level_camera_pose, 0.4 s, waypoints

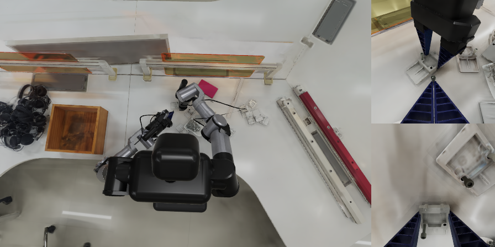R -37 1372 365, -12 99 0, 1 0 -100, 44. L -87 1343 307, 57 47 68, 77 -1 -64, 3. Camera 1385, 0 99 17, 100 0 0
R491843341488599500501500400044 L478836327557547568577499436003

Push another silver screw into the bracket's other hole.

R491843341488599500501500400000 L478835328557546568577500436000
